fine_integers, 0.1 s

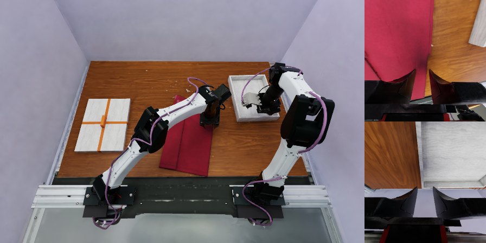R 378 -401 88, 3 0 -100, 100 8 3, 44. L 318 -126 34, 22 -20 -96, -15 -97 17, 37. Camera -118 20 844, 49 -1 -87, 0 -100 2
37813,-40129,8789,21163,22894,338,4394,31775,-12614,3380,29300,-1957,3510,3694

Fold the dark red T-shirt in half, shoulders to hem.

36612,-40334,7574,21632,22998,-177,4382,31484,-12948,2059,29351,-1922,3664,3604
